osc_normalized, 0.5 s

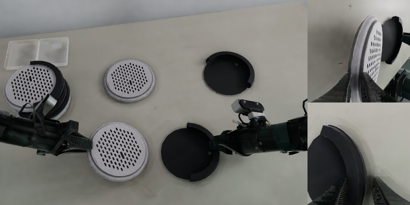R 256 -236 28, 31 52 -80, 3 -84 -54, 33. L 285 89 81, -7 -75 -65, -6 -65 76, 14. Camera 7 -28 709, 50 -8 -86, -16 -99 0

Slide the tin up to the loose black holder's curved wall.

[-0.001, 0.003, 0.001, 0.002, 0.000, -0.003, 0.33, 0.000, 0.000, 0.000, 0.000, 0.000, 0.000, 1.00]
